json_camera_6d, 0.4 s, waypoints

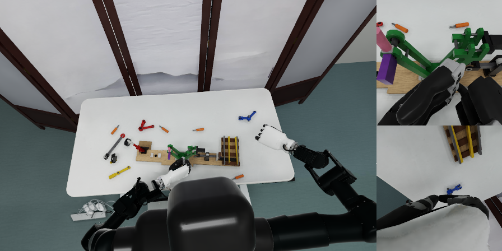R 334 60 1012, 0 13 99, -89 -46 6, 0, tips -17 148 181, -14 172 188, -25 143 149, -46 148 144, -68 151 138. L -28 172 1093, 7 -33 94, 100 6 -5, 25, tips 44 119 189, 45 184 194, 49 130 149, 69 135 140, 89 138 130. Camera 1143, 0 -47 -88
{"right": {"position": [0.334, 0.060, 1.012], "rotation": [-0.461, 0.880, -0.117, -0.887, -0.458, 0.056], "gripper": 0.000, "thumb": [-0.017, 0.148, 0.181], "index": [-0.014, 0.172, 0.188], "middle": [-0.025, 0.143, 0.149], "ring": [-0.046, 0.148, 0.144], "little": [-0.068, 0.151, 0.138]}, "left": {"position": [-0.028, 0.172, 1.093], "rotation": [0.042, -0.942, -0.333, 0.997, 0.064, -0.054], "gripper": 0.025, "thumb": [0.044, 0.119, 0.189], "index": [0.045, 0.184, 0.194], "middle": [0.049, 0.130, 0.149], "ring": [0.069, 0.135, 0.140], "little": [0.089, 0.138, 0.130]}}

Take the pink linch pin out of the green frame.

{"right": {"position": [0.334, 0.060, 1.012], "rotation": [-0.462, 0.879, -0.118, -0.887, -0.459, 0.056], "gripper": 0.000, "thumb": [-0.017, 0.147, 0.182], "index": [-0.014, 0.171, 0.188], "middle": [-0.025, 0.143, 0.149], "ring": [-0.046, 0.148, 0.144], "little": [-0.068, 0.151, 0.138]}, "left": {"position": [-0.020, 0.145, 1.052], "rotation": [0.167, -0.815, -0.554, 0.981, 0.195, 0.009], "gripper": 0.017, "thumb": [0.044, 0.119, 0.189], "index": [0.045, 0.181, 0.194], "middle": [0.049, 0.130, 0.149], "ring": [0.069, 0.135, 0.140], "little": [0.089, 0.138, 0.130]}}
